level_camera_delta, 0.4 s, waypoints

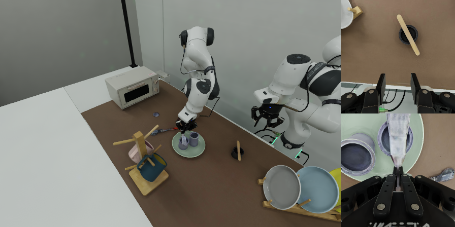R 78 706 627, -20 98 7, -98 -20 -7, 7. L 448 556 529, 0 100 0, -72 0 70, 39. Camera 787, 0 66 75, 100 0 0

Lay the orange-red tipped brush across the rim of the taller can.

R500502501500501500539 L500500500499501500501
